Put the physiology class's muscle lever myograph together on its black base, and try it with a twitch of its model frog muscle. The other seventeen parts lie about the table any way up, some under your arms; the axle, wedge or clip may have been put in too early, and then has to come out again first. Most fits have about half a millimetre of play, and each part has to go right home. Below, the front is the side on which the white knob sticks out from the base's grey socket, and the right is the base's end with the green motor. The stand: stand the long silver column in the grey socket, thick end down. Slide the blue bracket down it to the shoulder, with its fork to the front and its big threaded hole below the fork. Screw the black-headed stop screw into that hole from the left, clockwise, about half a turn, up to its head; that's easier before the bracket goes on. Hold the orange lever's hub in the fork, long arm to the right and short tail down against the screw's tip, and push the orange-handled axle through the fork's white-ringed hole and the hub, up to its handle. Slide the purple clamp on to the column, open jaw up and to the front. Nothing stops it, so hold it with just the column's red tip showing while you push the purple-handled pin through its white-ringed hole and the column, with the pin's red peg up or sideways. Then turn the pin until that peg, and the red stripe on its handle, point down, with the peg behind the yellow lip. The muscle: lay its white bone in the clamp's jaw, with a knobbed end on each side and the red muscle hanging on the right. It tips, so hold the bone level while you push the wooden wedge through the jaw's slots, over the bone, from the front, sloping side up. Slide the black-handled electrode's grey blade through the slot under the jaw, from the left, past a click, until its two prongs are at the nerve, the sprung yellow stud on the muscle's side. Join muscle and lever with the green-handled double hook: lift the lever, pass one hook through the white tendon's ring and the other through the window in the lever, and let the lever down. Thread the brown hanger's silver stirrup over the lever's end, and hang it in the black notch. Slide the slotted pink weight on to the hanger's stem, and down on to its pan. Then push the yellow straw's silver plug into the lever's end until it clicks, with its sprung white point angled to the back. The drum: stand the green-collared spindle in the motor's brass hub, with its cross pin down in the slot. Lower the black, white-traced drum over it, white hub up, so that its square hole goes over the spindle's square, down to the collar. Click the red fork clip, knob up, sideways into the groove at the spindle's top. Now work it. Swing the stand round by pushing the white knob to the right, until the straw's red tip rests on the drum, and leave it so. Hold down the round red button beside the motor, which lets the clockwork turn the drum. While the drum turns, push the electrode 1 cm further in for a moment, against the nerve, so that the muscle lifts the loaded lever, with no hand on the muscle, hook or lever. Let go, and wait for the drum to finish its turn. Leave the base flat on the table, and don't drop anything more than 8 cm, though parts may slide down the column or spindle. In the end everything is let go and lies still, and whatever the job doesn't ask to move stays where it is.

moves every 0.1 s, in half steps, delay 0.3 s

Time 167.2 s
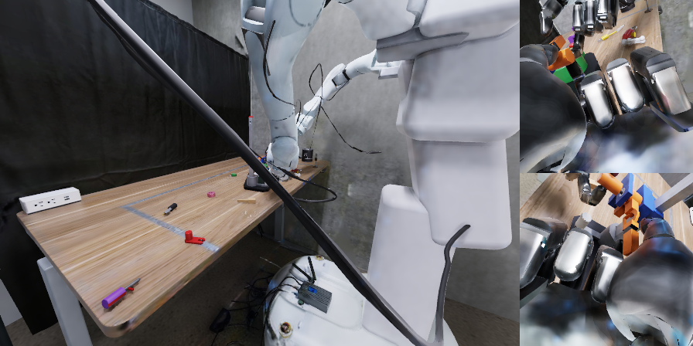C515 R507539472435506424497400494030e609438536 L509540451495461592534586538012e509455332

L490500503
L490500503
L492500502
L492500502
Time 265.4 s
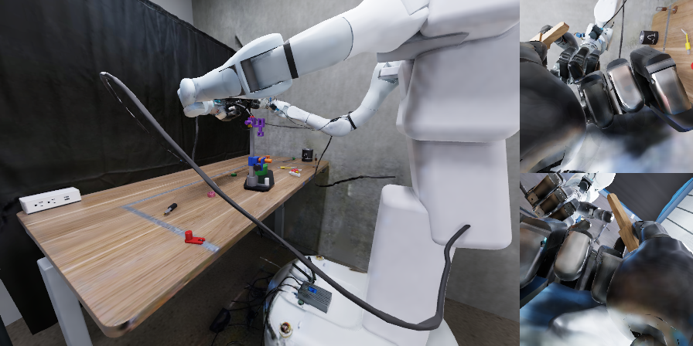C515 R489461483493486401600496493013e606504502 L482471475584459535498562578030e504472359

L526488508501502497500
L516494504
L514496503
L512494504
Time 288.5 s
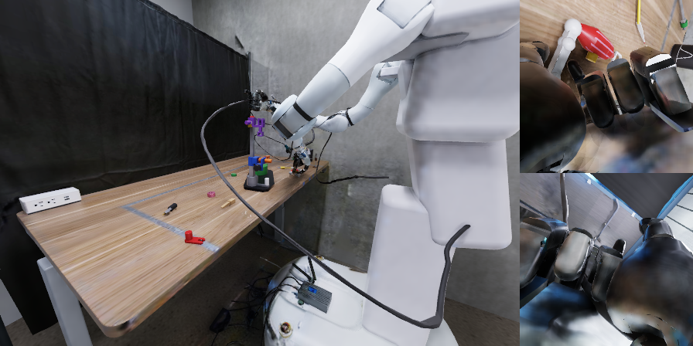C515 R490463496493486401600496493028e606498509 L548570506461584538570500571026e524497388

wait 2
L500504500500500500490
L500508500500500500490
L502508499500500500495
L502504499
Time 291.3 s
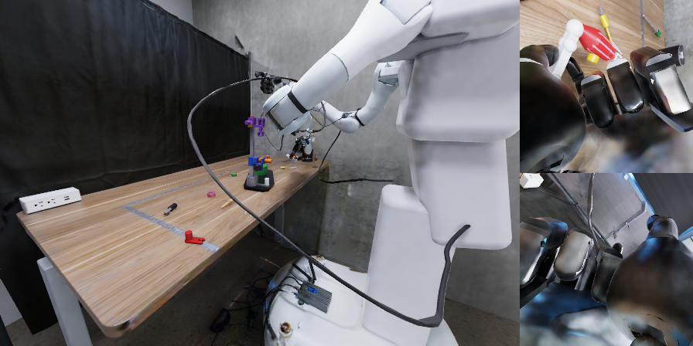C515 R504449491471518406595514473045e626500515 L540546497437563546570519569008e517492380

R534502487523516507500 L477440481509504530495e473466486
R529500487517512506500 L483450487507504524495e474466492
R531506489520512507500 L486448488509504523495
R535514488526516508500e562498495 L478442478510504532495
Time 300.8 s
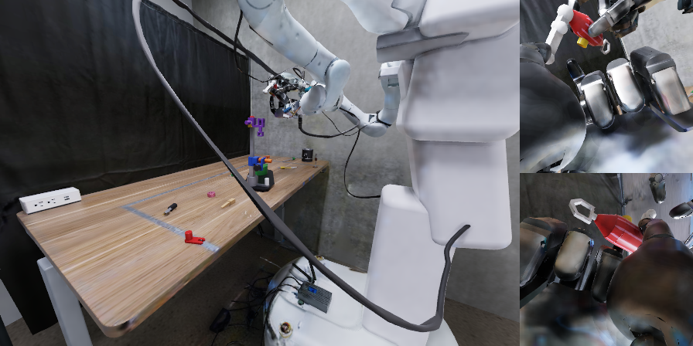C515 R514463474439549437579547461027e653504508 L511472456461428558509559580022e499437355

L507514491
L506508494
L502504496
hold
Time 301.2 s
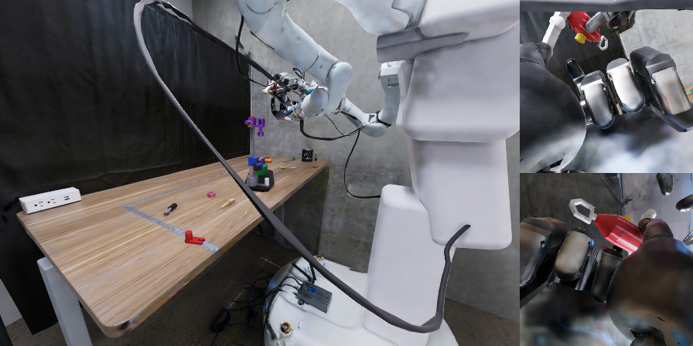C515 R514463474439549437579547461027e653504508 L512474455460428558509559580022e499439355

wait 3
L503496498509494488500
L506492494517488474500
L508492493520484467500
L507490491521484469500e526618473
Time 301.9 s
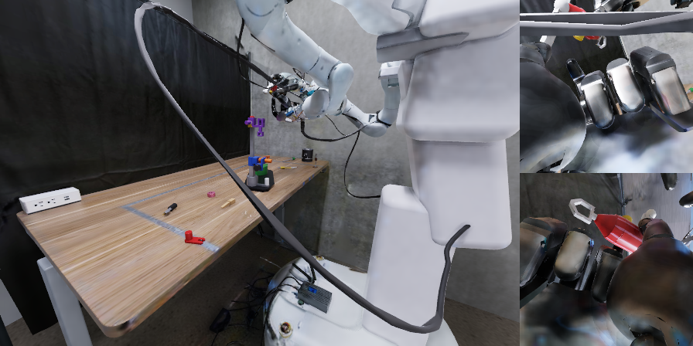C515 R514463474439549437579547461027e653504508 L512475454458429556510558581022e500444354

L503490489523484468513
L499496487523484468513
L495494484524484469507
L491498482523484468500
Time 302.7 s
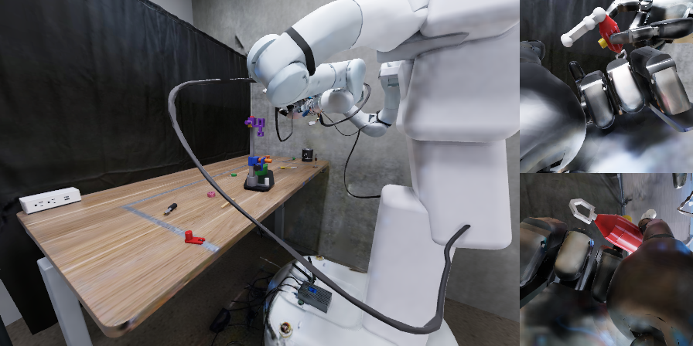C515 R514463474439549437579547461027e653504508 L513475448420446525510528595033e511480347

L480514470521482469500
L479514468521482469500e556550473
L479520468521484469500
L478522467521484469500
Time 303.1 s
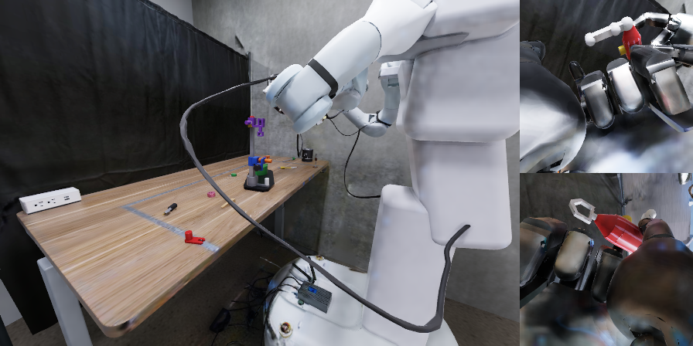C515 R514463474439549437579547461027e653504508 L510478443408463510505513599033e521492343

L475526466519484470500e545522466
L474526464519482470500e553526464
L474530464518482468500
L469530465519482470500
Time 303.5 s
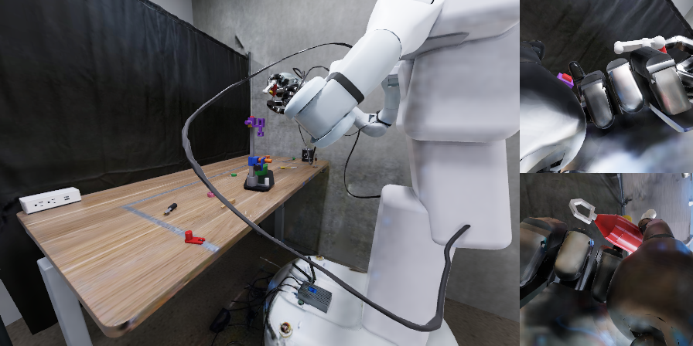C515 R514463474439549437579547461027e653504508 L507483437401484496496500600033e529497337

L466532462519482470500
L468538466519484470500e557508454
L467536464519482470500e567516460
L466542460518480468500
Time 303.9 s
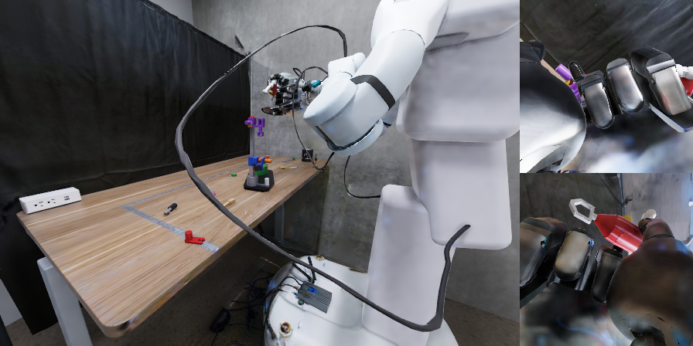C515 R514463474439549437579547461027e653504508 L502490431402508484483488598033e537499329

L463540462517482471500
L463544466517484471500
L462546464519482470500e553504473
L462548464519482470500e554512481
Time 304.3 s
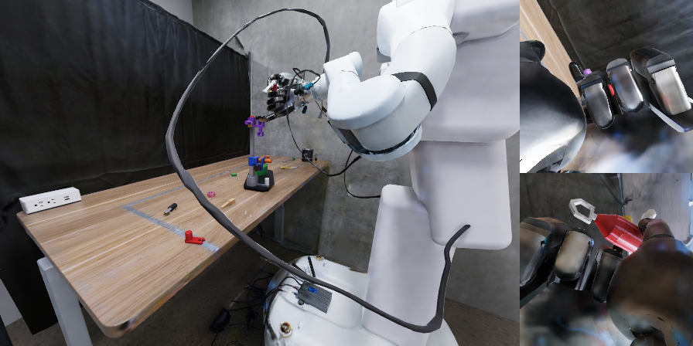C515 R514463474439549437579547461027e653504508 L497498425408532477470481593033e547500321

L465550465518482468500
L463552466516482469500
L463552469517482471500
L464556471519482470500
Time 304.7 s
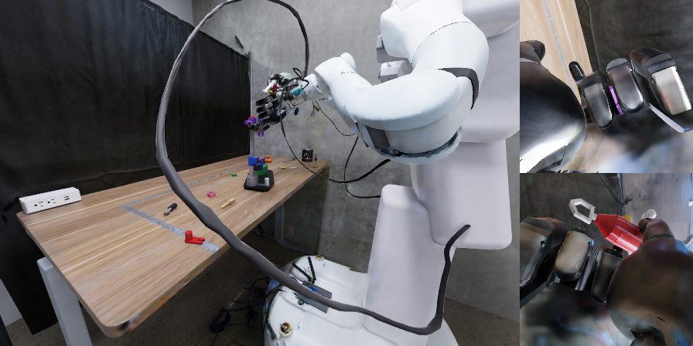C515 R514463474439549437579547461027e653504508 L492508420421555474455477587033e556500317

L465558472519482470500
L466558474518482468500
L468560477518482468500e509506504
L464560479517482471500e505504504
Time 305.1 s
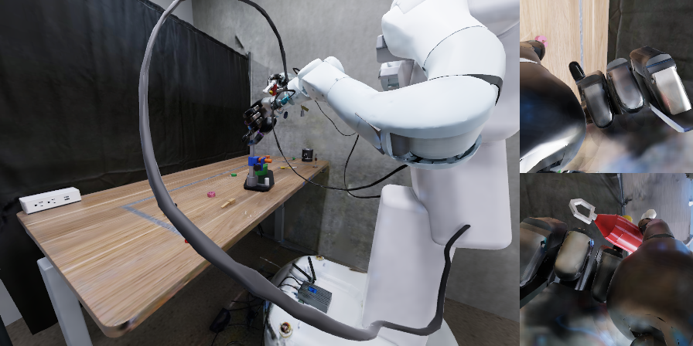C515 R514463474439549437579547461027e653504508 L486519415438574475441477578033e562502316

L466564483517484471500
L468566486518484468500
L469566488518482468500
L470566492519482470500
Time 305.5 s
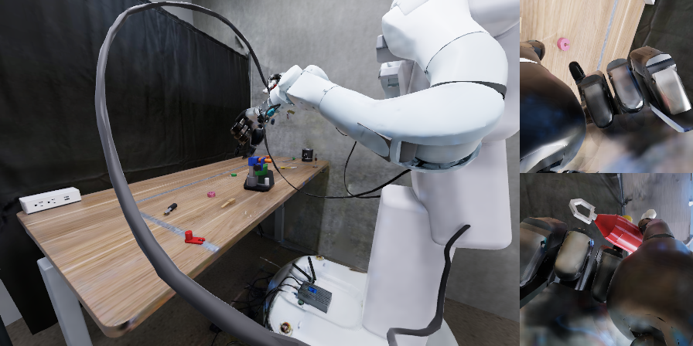C515 R514463474439549437579547461027e653504508 L481531412459589480429482568033e564504318

L475562497519484473500
L478554499515486475500
L481544500512490481500e486502508
L488524500505494490500e488498500
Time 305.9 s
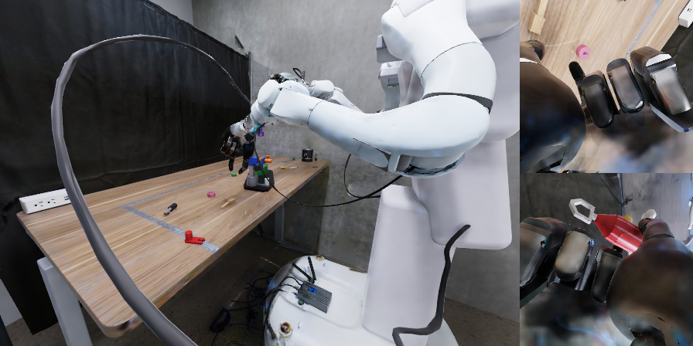C515 R514463474439549437579547461027e653504508 L476544411481597489419491558033e564507321

L493522500504496491500
L496522505505496490500
L492524502507494491500
L495518503507496491500
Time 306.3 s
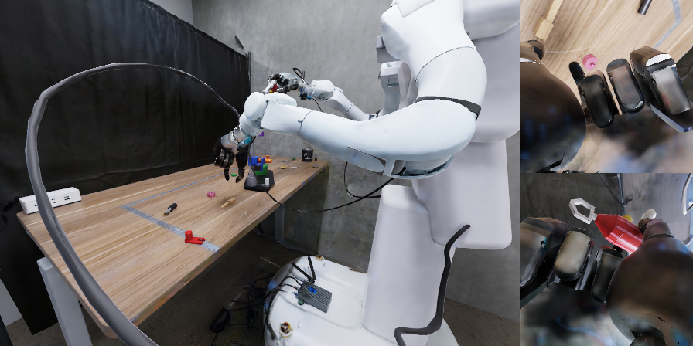C515 R514463474439549437579547461027e653504508 L474550411491599494416496553033e563508323

L495516503505496492500
L495514503505496492500
L496516505505496492500
L495516503506496494500
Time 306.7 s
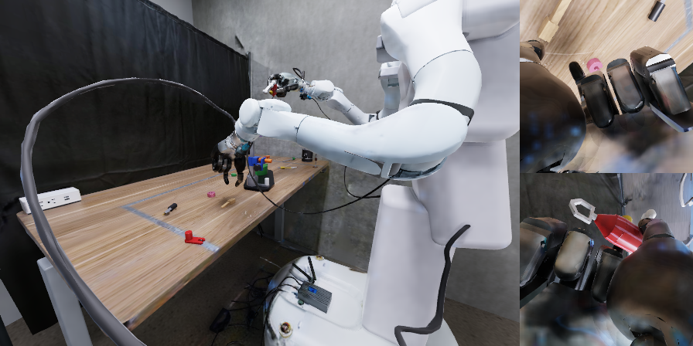C515 R514463474439549437579547461027e653504508 L473554412497600497414499551033e562509324

L497510502
hold
hold
hold
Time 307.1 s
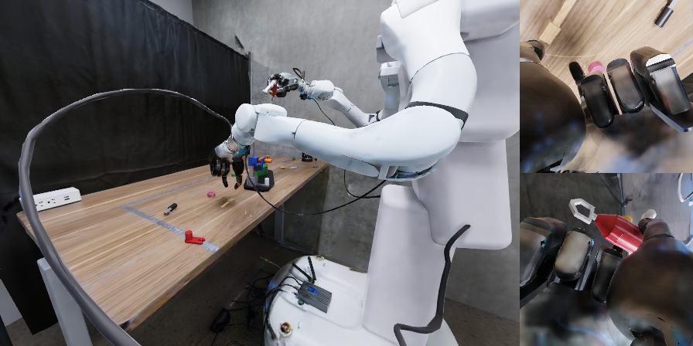C515 R514463474439549437579547461027e653504508 L472557412501600500413501549033e562509326

hold
L501518502
L501536502
L504532500
L504530500
L500528500
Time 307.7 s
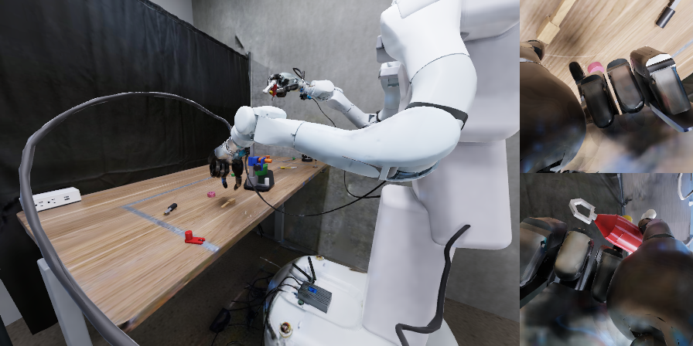C515 R514463474439549437579547461027e653504508 L472559413500600501412500548033e562510326

L503532501
L503520501499500498500
L503516501
L500514500
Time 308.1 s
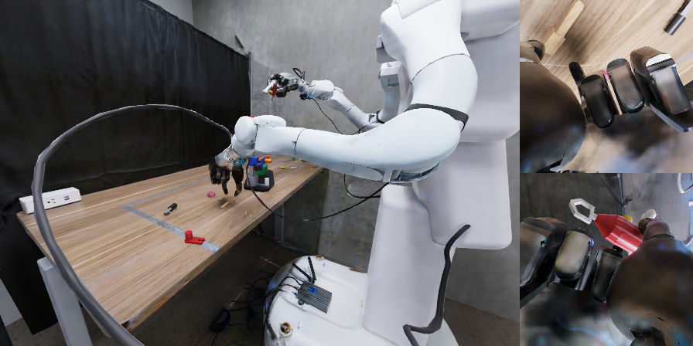C515 R514463474439549437579547461027e653504508 L472565413501600501412500548033e563510326

L500516500
L501516502
L503516501
L503516501e494496494
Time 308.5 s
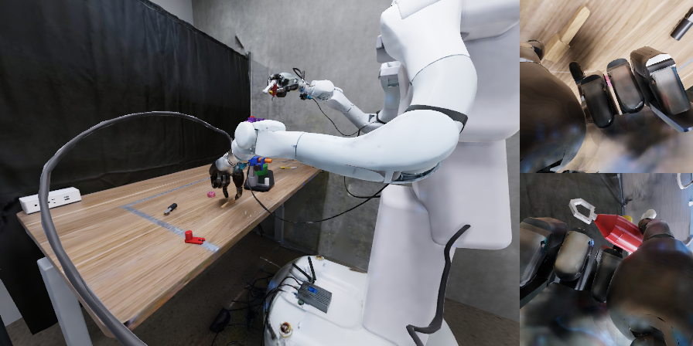C515 R514463474439549437579547461027e653504508 L472567412501600500412501548033e563510327

L502512499e494494494
L502506499
hold
hold
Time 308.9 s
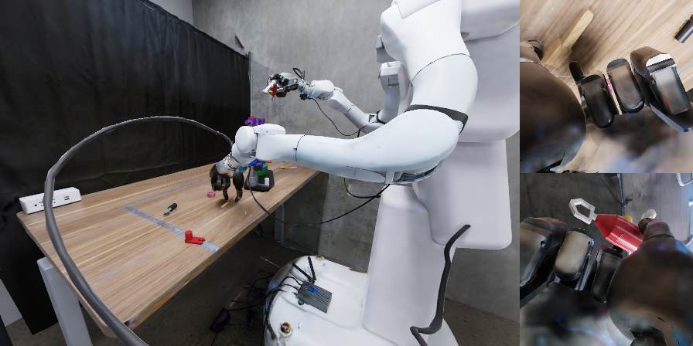C515 R514463474439549437579547461027e653504508 L472570413501600500412501548033e563510327

hold
L500506500499500498487
L500512500499500498487
L500508500500500500494
hold
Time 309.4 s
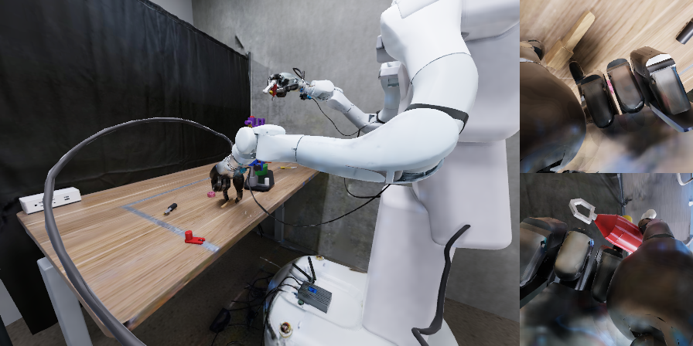C515 R514463474439549437579547461027e653504508 L472570413502600500412501548030e563510326

hold
hold
L500502500498500501478
L500502500498500501478
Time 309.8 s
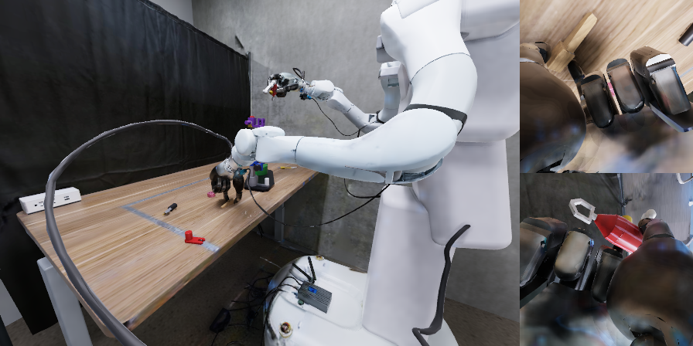C515 R514463474439549437579547461027e653504508 L472571413502600500412501548022e563510327

L503500501500500500491
L503500501500500500491
L500500500500500500491
hold
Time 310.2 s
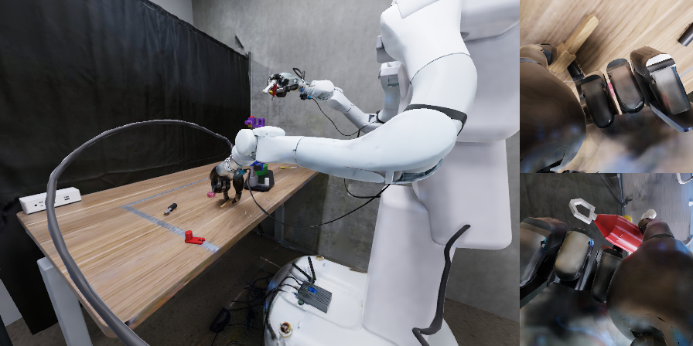C515 R514463474439549437579547461027e653504508 L472572413501600500412501548013e562510327

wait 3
R484512505489498497490 L491472508501504502491
R470522509477496497490 L480446517502508503491
R467526511477496497490 L474438518503508505491
R470532504474492499490 L466452532507520508491
R472538500468490498490 L460468545509532511491
R476550498465492496490 L470462539509536511491
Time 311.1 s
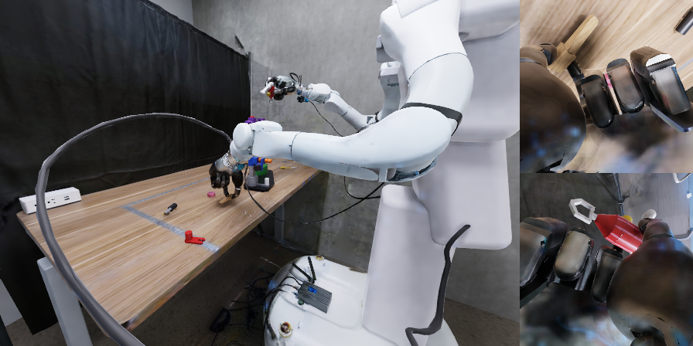C515 R510467475441543431580541457027e650506506 L470565415500600501414500552013e558509327

R481550492464492498490 L492454530508536505491e434458488
R489552486464492498490 L514444520505536504491e445454479
R495554484466492497490 L523438512503536505491
R498536489479494496490 L521458508504524502491
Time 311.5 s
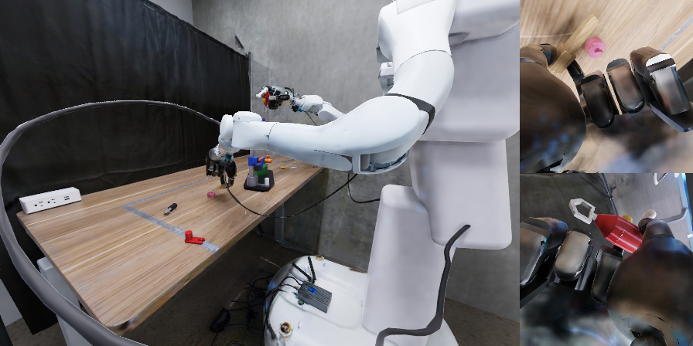C515 R505474475446526420583531454027e647511500 L466557423496600508430491571013e547504327

R500532488482494497490 L519456505504520502491
R502530485476494498490 L532448502501526502491
R501536483476494498490 L529444501502526503491
R503536482477494497490 L529444501501524502491
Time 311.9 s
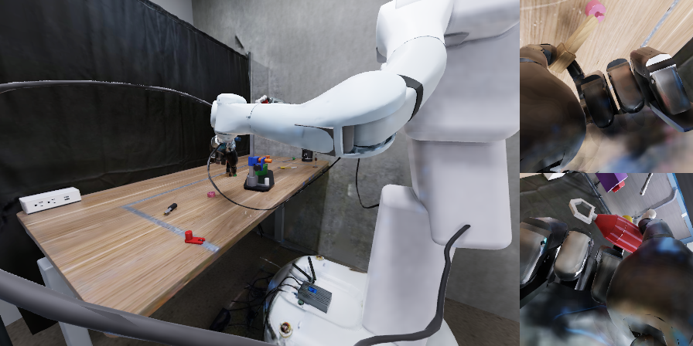C515 R505481473450512414586522453027e647514494 L471547425497599511445489583013e540497324

R503532482476494498490 L538442501501526502491
R505534481477494497490 L535442500499526503491e471456487
R502532480477494497490 L540444501499526503491e470454490
R500528481476492498490 L544442504498526501491
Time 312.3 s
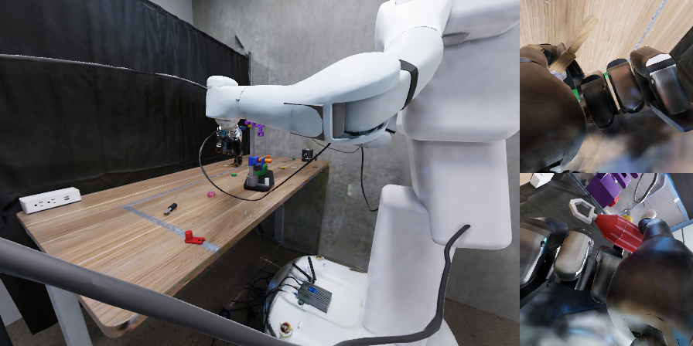C515 R505487469454497411588513454027e646517489 L479536425498599513461487591013e535490322

R500528481476492498490 L544444504498528501491
R500536484480494498490 L540444504498528504491
R498540485480496498490 L543444505497528502491
R496542486482496497490 L543444505497526502491
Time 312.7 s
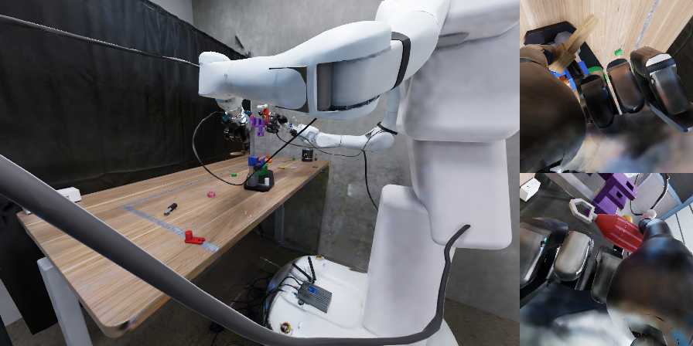C515 R505493466458483411590504456027e645519483 L487524426500599513479488597013e529482321

R498526489490496499490 L541446506497526502491
R500510496 L542444508497528502491
L540448509497526502491
L538448510496528505491
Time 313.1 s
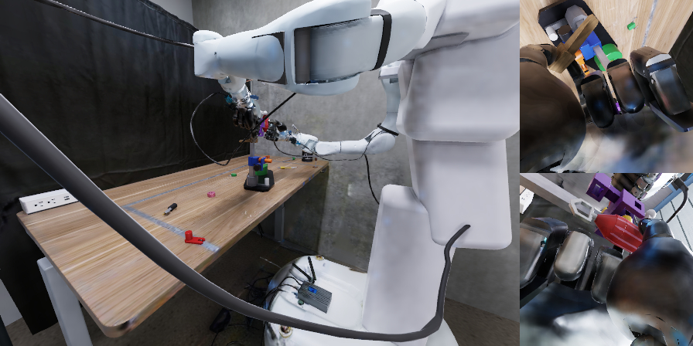C515 R505500463460474412591498459027e643520480 L496513426502599511497489599013e523475323

L537452511495528503491
L532454511495524503491
L519474508497514502491
L516480507499512503491
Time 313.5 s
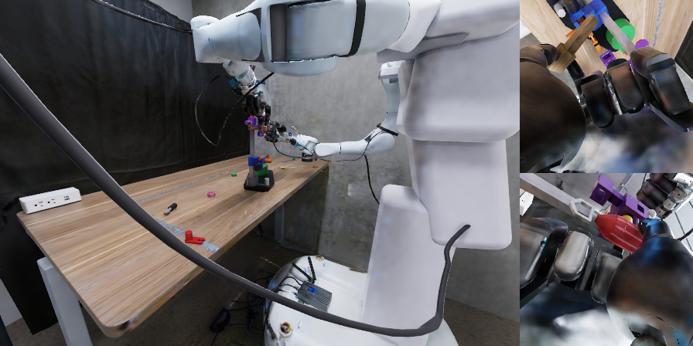C515 R505500464460474412591499459027e643520479 L504502428502600508516492598013e516468327

L519480508498514501491
L517476509498514501491
L511482507497510502491
L509486504498508501491
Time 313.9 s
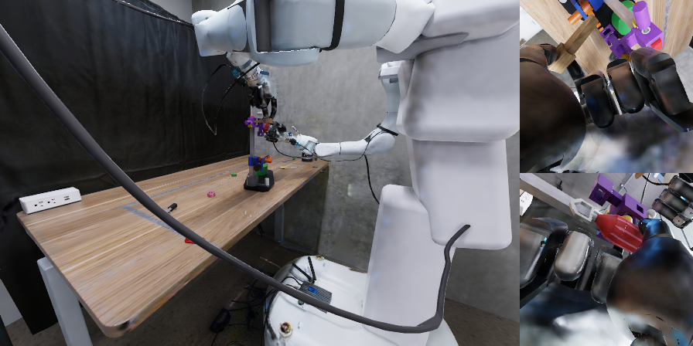C515 R505499464460473412591499459027e643520479 L508497430502600506526494596012e512465331

L509488504498506501491
L508488505498506501491
L509486507498508501491
L510486505500508500491
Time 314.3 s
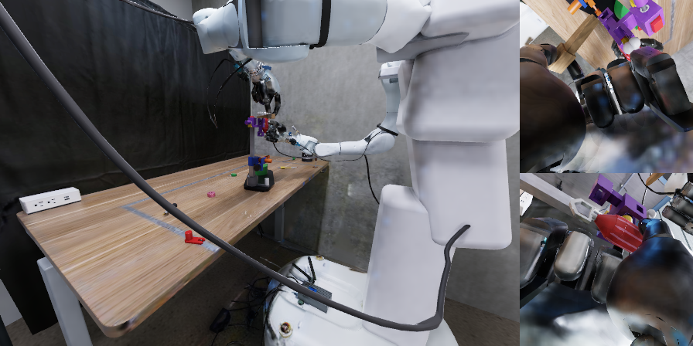C515 R505499464460473412591499459027e643520479 L510494431501600504532496595012e509462335

L505492501
hold
hold
hold
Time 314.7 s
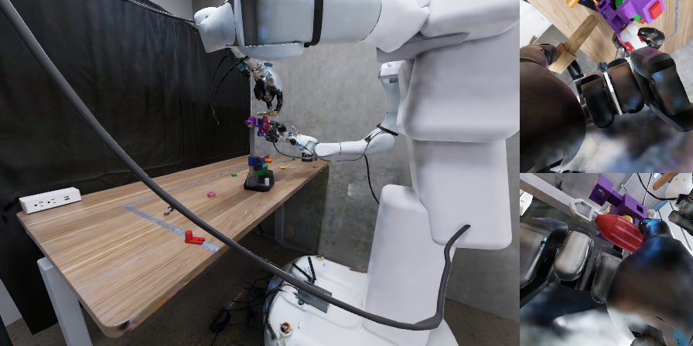C515 R505499464460473412591499459027e643520479 L511492431501600504536496593012e508461336

R500506500
R500510500
R497514499498498501490
R497514499
R498510501
